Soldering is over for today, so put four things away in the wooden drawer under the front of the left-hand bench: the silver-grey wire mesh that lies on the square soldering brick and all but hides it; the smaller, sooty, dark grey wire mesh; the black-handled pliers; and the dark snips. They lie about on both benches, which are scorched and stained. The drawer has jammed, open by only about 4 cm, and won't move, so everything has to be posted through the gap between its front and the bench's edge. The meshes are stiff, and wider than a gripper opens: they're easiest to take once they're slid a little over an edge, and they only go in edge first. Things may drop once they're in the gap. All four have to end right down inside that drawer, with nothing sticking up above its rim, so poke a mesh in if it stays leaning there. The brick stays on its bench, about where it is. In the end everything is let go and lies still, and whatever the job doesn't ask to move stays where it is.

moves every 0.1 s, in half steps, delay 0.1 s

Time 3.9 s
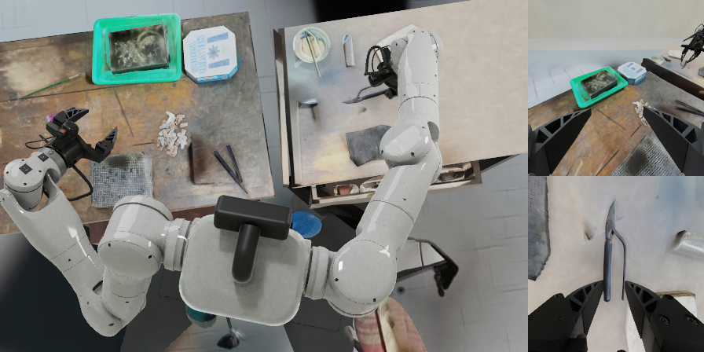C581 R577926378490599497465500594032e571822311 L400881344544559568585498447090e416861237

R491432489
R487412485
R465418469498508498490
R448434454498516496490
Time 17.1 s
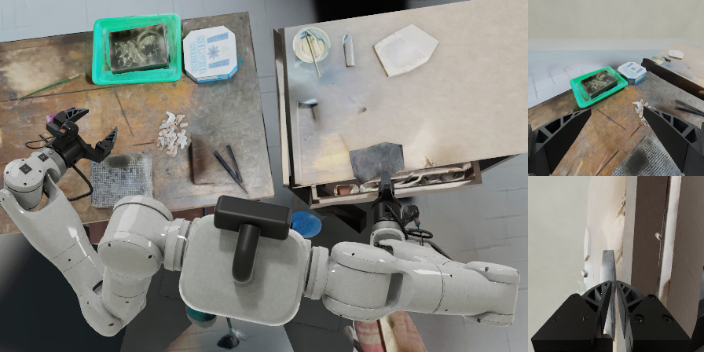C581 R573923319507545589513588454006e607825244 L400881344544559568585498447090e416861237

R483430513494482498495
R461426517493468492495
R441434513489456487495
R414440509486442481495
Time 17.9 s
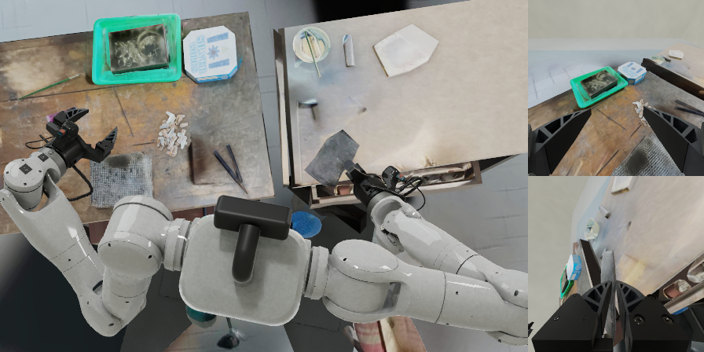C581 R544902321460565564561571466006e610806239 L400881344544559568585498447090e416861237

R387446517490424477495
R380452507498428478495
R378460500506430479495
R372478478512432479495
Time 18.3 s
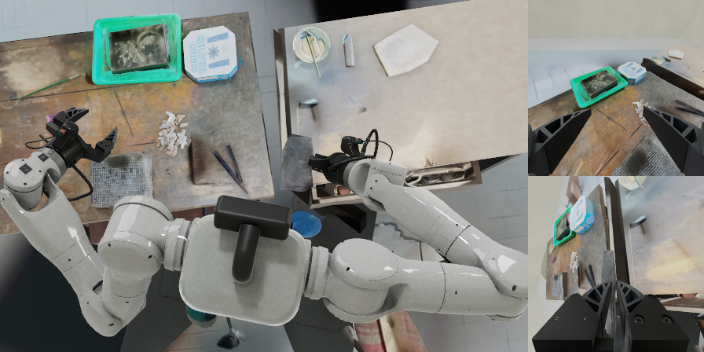C581 R522895321446578532583556501005e609816251 L400881344544559568585498447090e416861237

R369486470521434482495
R366492456521434482495
R368494456521436482495
R366494454521434482495
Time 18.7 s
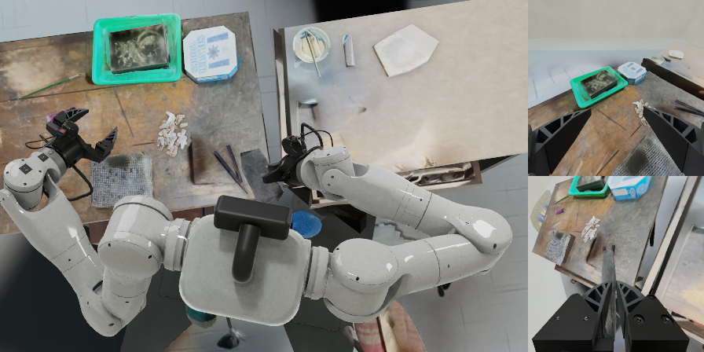C581 R496893314448584517579539547005e600830273 L400881344544559568585498447090e416861237

R370496456521434480495e387522649
R370496458521436480496e367492651
R376500458520434478496
R376500456521434480496
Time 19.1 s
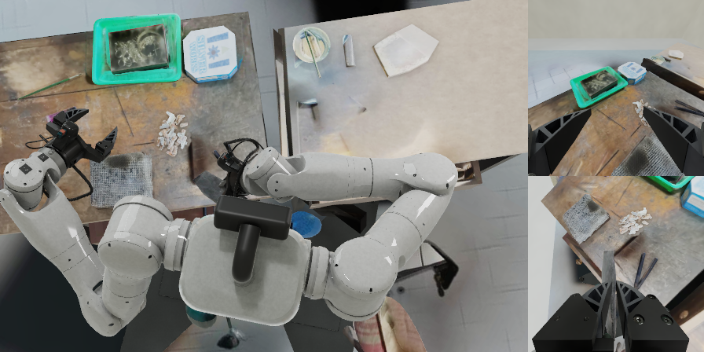C581 R470893305456590506552520583005e576835301 L400881344544559568585498447090e416861237

R374498460523436480496e319438594
R383506461521440482496e323426570
R393516468523444484496
R410532473519456490496
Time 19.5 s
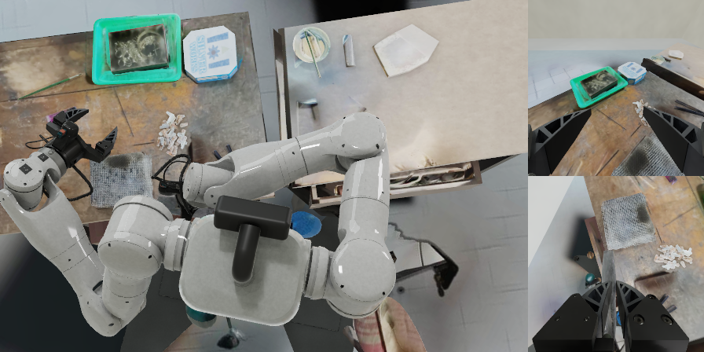C581 R446894297467594501511502599005e542826317 L400881344544559568585498447090e416861237

R420542476516464497496e395470496
R447538488512476499496e425466496
R465526495510484499496
R486514501506492498496
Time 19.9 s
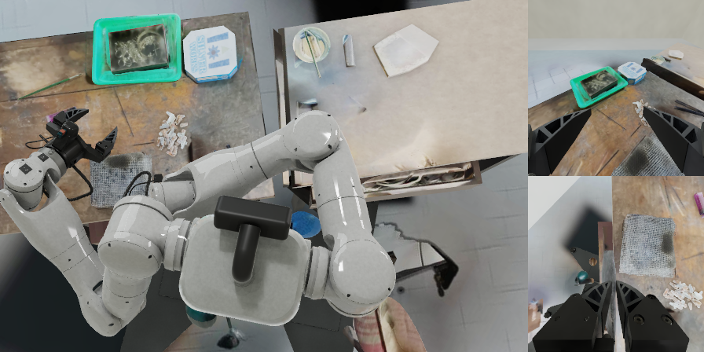C581 R431901292468595503488493599005e522821317 L400881344544559568585498447090e416861237

R498506500e488486501
R502502504e496486502
R502500504
hold
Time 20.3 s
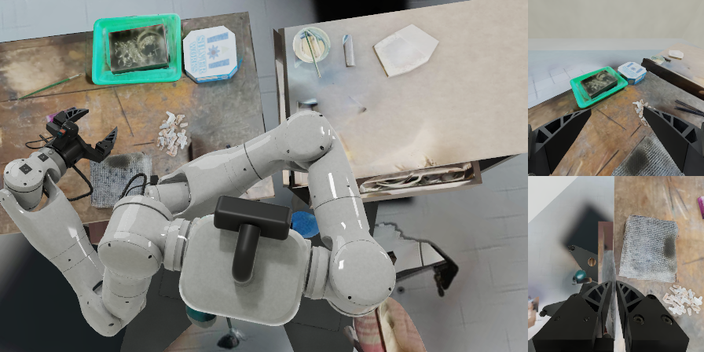C581 R430902292468595503485492599005e519819317 L400881344544559568585498447090e416861237

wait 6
R502512500
R502522500
R504540500502500500496e486488499
R506554500504500502496e484492497
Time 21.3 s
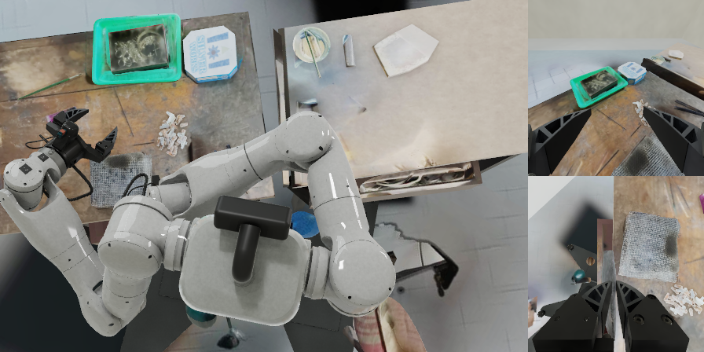C581 R430905292468595504486491599005e519819317 L400881344544559568585498447090e416861237

R512560503
R510560499502500500496
R508552495
R507546491
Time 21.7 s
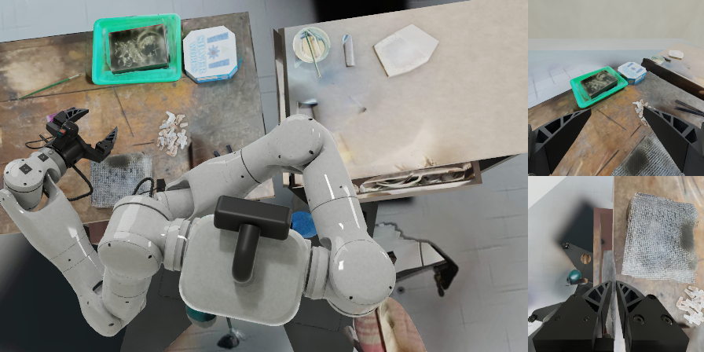C581 R431916292467594507485488598005e517821316 L400881344544559568585498447090e416861237

R504532494
R504522494e503528492
R500510496500500500514e508526493
R502504498500502498510
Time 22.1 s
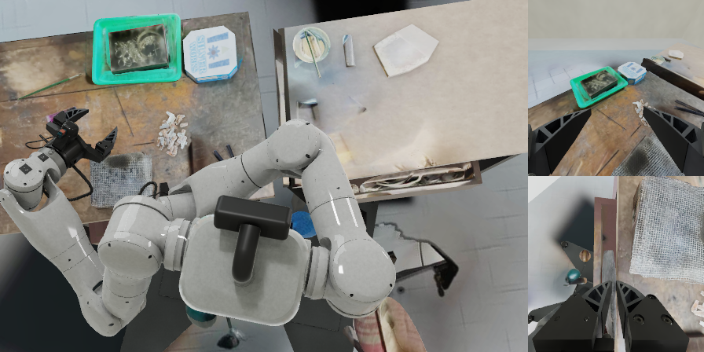C581 R432922291467594507485488598006e516825314 L400881344544559568585498447090e416861237

R498500500500502500505
hold
hold
hold
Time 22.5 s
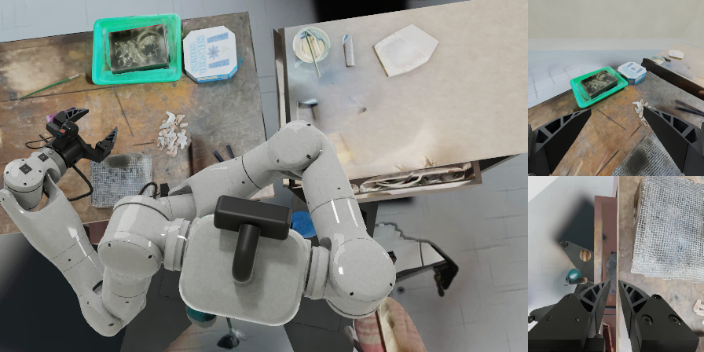C581 R432922291468594507485488598014e517826314 L400881344544559568585498447090e416861237

hold
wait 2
R508488503496496496500
R516478503494492494500
R531458514491482491508
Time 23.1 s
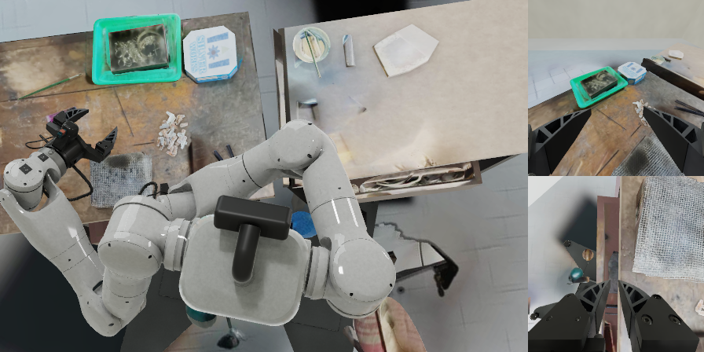C581 R433921291469595504484491598014e517823315 L400881344544559568585498447090e416861237

R545446514487472485508
R547456538495454488513
R548472548502436494510
R555486560508426493514
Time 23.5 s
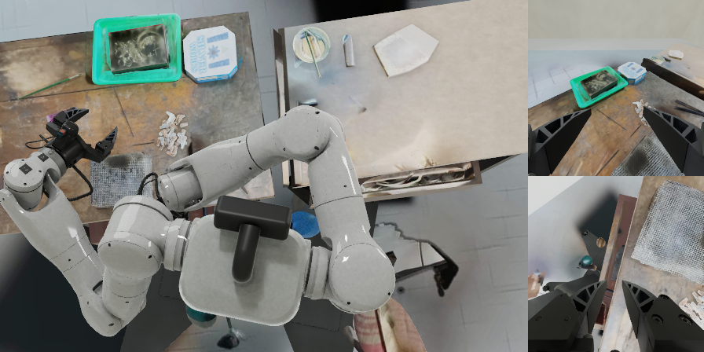C581 R441912294477597489456500590027e519808318 L400881344544559568585498447090e416861237

R555492566508420493510
R555494568508420493515e508468499
R555494568510420495511e521490506
R549492560504422498515
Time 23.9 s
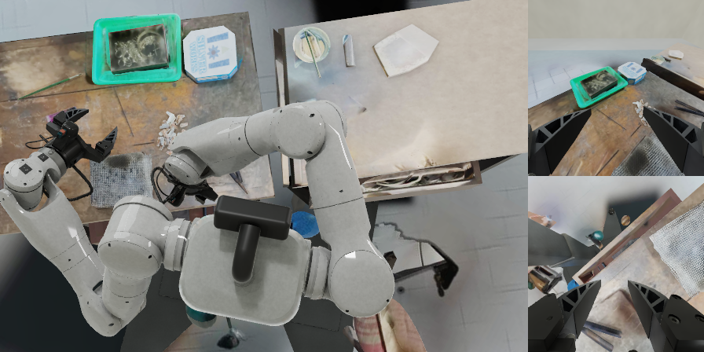C581 R452910306489598482412499548046e518795318 L400881344544559568585498447090e416861237

R551492562506422498510
R550500568508426497511e519508507
R549508564506428496507e525528510
R537524563500438500500
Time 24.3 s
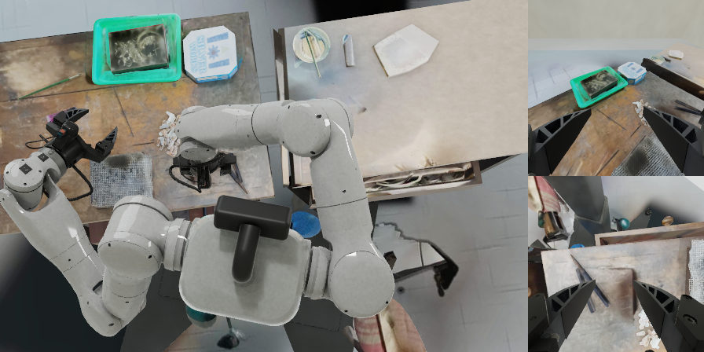C581 R462909318502598483401500489063e521794319 L400881344544559568585498447090e416861237

R535536567500444500500
R528534554502462498500e514548505
R519526535500474500500e521550506
R503512512498490502500
